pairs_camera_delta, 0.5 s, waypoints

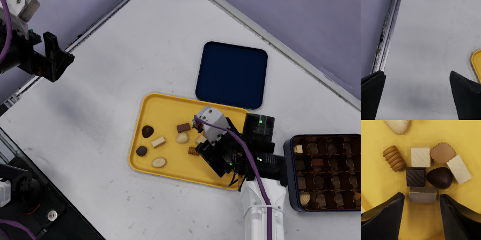R 96 82 735, -41 -13 90, 69 -69 21, 47. L -272 -157 613, 45 -56 69, 86 49 -16, 86. Camera 762, -2 -28 -96

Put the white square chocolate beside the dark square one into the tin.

R: position x=-2 y=-1 z=+3 rotation rx=+0.4 ry=-0.2 rz=-0.7 grip=+1 | L: position x=+0 y=+1 z=+0 rotation rx=-0.2 ry=-0.1 rz=+0.4 grip=+1
